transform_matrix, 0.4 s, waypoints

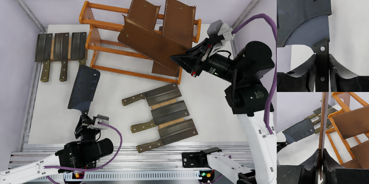R 325 -107 415, 50 87 -5, 85 -50 -18, 6. L 187 236 133, 95 13 -29, -9 -77 -63, 22. Camera 56 15 885, 31 -2 -95, -1 -100 1
right matrix: 0.182 0.848 0.498 0.325 -0.046 -0.499 0.866 -0.107 0.982 -0.180 -0.052 0.415; gripper: 0.006
left matrix: 0.309 -0.089 0.947 0.187 -0.620 -0.774 0.130 0.236 0.721 -0.627 -0.295 0.133; gripper: 0.022

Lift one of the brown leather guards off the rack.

right matrix: 0.141 0.899 0.416 0.331 0.036 -0.424 0.905 -0.130 0.989 -0.113 -0.092 0.422; gripper: 0.000
left matrix: 0.360 -0.120 0.925 0.183 -0.650 -0.743 0.157 0.230 0.669 -0.658 -0.346 0.091; gripper: 0.000
